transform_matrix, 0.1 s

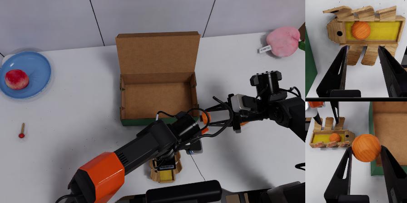R 261 -139 159, 4 94 -35, 100 -5 -2, 37. L 179 -4 91, 0 -10 -100, -100 2 -1, 42. Camera 74 50 870, 34 -4 -94, -11 -99 0
right matrix: 0.037 0.999 0.038 0.261 0.351 -0.048 0.935 -0.139 0.936 -0.021 -0.352 0.159; gripper: 0.037
left matrix: -0.020 -1.000 0.004 0.179 -0.995 0.020 -0.095 -0.004 0.095 -0.005 -0.995 0.091; gripper: 0.042

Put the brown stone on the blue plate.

right matrix: 0.005 1.000 0.019 0.249 0.184 -0.019 0.983 -0.080 0.983 -0.001 -0.184 0.160; gripper: 0.026
left matrix: 0.193 -0.981 -0.018 0.185 -0.953 -0.183 -0.242 0.002 0.235 0.064 -0.970 0.101; gripper: 0.041
